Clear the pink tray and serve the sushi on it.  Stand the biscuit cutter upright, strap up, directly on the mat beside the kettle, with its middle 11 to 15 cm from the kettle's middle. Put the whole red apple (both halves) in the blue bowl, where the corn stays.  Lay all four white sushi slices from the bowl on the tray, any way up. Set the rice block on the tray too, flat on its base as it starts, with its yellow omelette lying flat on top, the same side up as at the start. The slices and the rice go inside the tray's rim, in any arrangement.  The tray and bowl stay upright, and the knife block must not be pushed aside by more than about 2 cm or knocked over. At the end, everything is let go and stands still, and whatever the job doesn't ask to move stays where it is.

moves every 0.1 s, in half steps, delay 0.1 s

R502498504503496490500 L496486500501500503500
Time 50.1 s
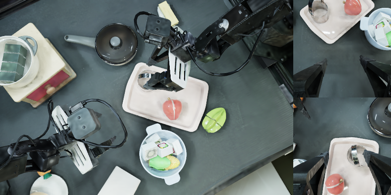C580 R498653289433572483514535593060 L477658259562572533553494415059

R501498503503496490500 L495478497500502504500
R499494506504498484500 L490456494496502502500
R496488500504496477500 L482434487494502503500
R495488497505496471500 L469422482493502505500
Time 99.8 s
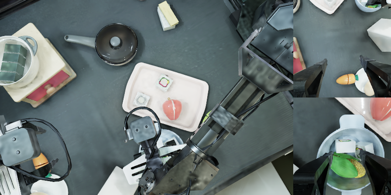C580 R506670247503595531594486532046 L450638247550584523541500409059

R499506502
R496506502
R496506502
R498506503
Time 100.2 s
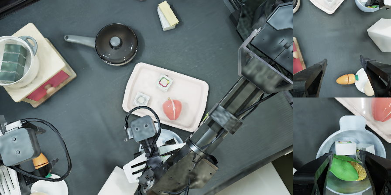C580 R505672247503595531594486532046 L450638247550584523541500409059

R499504502
R499504502
hold
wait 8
R500502500498502499460
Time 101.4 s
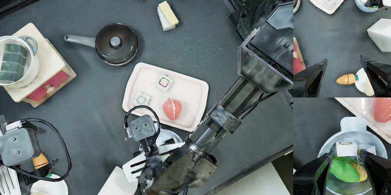C580 R505672247503595531594487532046 L450638247550584523541500409059

R500502500500500500460
R502502501500500500465
R502502501500500500465
R500502500500500500465
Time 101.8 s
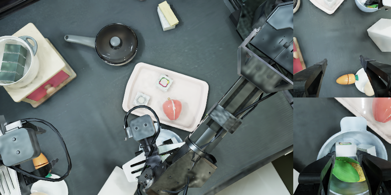C580 R505672247503595531594487532036 L450638247550584523541500409059

R496470495496500502490
R487440490495500504490
R487418490495500504490
R486400492494500503490
R490410497496500502490
R494426499497500501490
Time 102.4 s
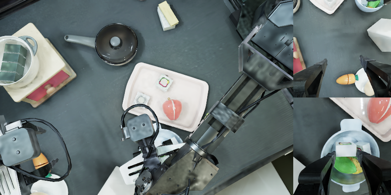C580 R504662247504595532594486531036 L450638247550584523541500409059

R497450498
R494462494
R494470494495500504490
R494472494495500504490
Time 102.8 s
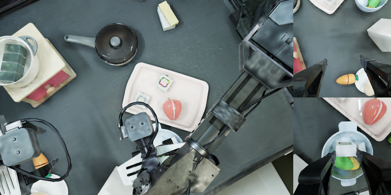C580 R504659248505594533594484531036 L450638247550584523541500409059

R494472494495500504490
R495474493495498504490
R494478494495500504490
R498486496
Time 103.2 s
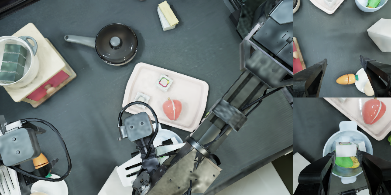C580 R504657247504595532594485531036 L450638247550584523541500409059

R499492497
hold
hold
hold
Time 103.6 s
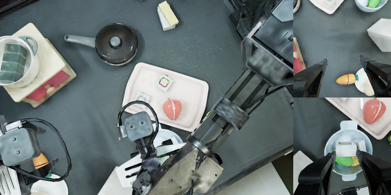C580 R503656247503595531594487531036 L450638247550584523541500409059

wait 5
R493494512497488501490
R484486523497478501490
R470488545497472501490
R457498563500470500490
R456504565499474502490
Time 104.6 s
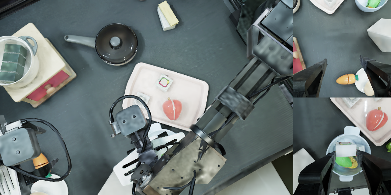C580 R500653251499596528589488545036 L450638247550584523541500409059

R466506573499470502490
R475508576497464501490
R486508557499472502490
R500512560500476500490
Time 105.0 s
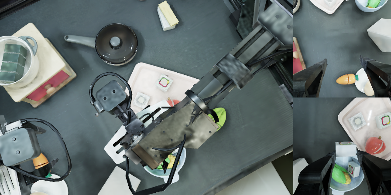C580 R493652264491597524578491562036 L450638247550584523541500409059

R513516570501472498490
R516518573501472498490
R520520578500474500490
R525526581499472497490
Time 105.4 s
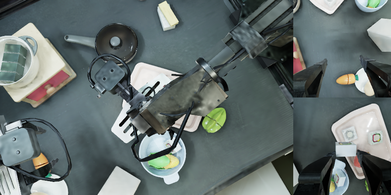C580 R495652273488597522567492573036 L450638247550584523541500409059

R532528582499472497490
R525526558500482496490
R521536556499476497490
R524550559499464497490
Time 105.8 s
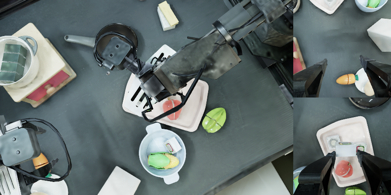C580 R498653285484597518556494583036 L450638247550584523541500409059

R521568553498464496490
R513576542498472495490
R513578526499478493490
R512568519501484494490
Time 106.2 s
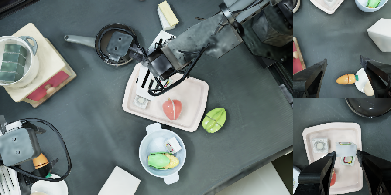C580 R500661293480597512538496592036 L450638247550584523541500409059

R514564512501492494490
R513564510502496492490
R514562508503498490490
R514556508505498491490
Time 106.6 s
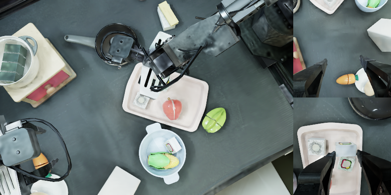C580 R500666294479597510533498594036 L450638247550584523541500409059

R514548508505498491490
R512540507504500493490
R515536506504500493490
R508524502502500497490
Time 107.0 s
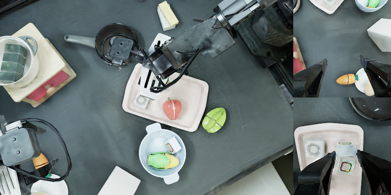C580 R500668294479597510532497595036 L450638247550584523541500409059

R500514500500500500490
R503516499
R504518500
R506518501
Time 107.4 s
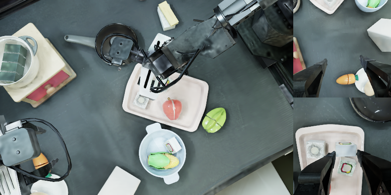C580 R499668294477597509532498595036 L450638247550584523541500409059

R506518501
R508518502
R508518502
R508516502
R508516502
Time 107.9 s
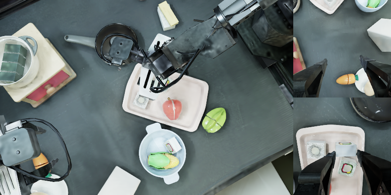C580 R499669294477597509532499595036 L450638247550584523541500409059

R505514503
R503512502
R502506501
hold
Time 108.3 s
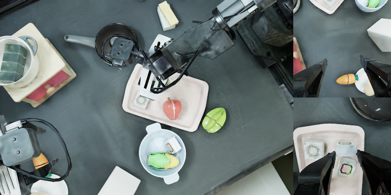C580 R500670294478597510532498595036 L450638247550584523541500409059

hold
hold
R500500500500500500514
R500500500500500500510
R500500500500500500509
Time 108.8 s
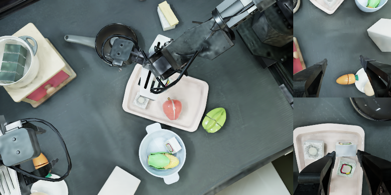C580 R500670294479597510532498595041 L450638247550584523541500409059

hold
hold
hold
R500466496499500502500
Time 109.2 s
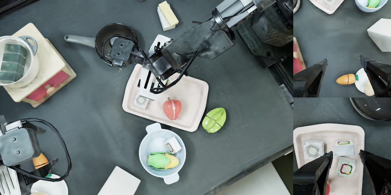C580 R500670294479597510532498595046 L450638247550584523541500409059

R500432488497500505500
R503422474496494502500
R504426461496484500500
R511454444499472490500
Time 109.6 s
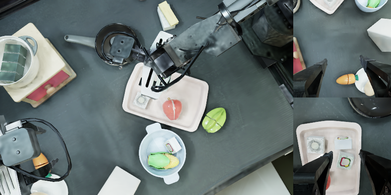C580 R501664293480598510531496595046 L450638247550584523541500409059

R515472433499466486500
R516484427500462484500
R518490423501462482500
R518488423501462482500
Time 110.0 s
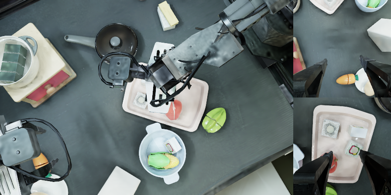C580 R505661283488599507511494599046 L450638247550584523541500409059

R514486423499462481500
R514486423499462481500
R514484423498462483500
R515484421498462483500
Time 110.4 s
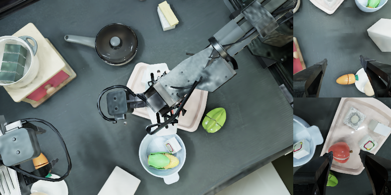C580 R508660271499600507486493599046 L450638247550584523541500409059

R513482420498462483500
R515484421498462483500
R514482427497466485500
R511484444497476489500
